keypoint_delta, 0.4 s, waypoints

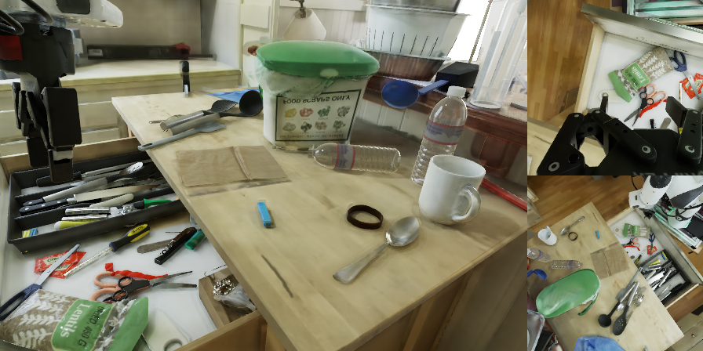R -247 196 353, 0 98 -21, -73 15 66, 77. Camera 312, 3 47 88, 100 -6 0

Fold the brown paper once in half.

R571499560475507516517497513
